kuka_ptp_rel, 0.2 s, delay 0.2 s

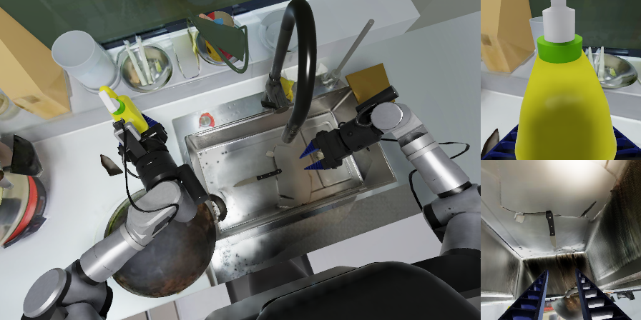R joints -19 -53 12 -85 -94 83 7, 306 -235 173, -5 59 -80, -100 2 7, 39. L joints -44 48 -56 -113 -21 84 0, 543 225 334, 94 26 -23, 27 -96 0, 59. Camera 217 22 937, 21 -7 -97, -32 -95 0

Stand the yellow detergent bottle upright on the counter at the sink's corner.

R: GRIP(40.0)
L: PTP_REL {A1 0.28, A2 -0.45, A3 -0.42, A4 1.18, A5 -0.69, A6 -0.75, A7 -0.69}
L: GRIP(19.0)
